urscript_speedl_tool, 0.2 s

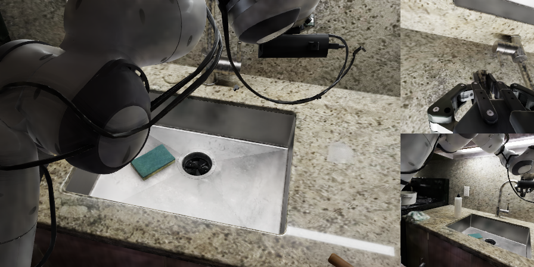R 187 564 841, 7 78 62, -100 5 5, 24. Camera 807, 0 74 68, 100 0 0

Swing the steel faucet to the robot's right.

speedl(in_tool([0.000, 0.000, 0.000, 0.00, 0.00, 0.00]), a=5)
rq_move(255)
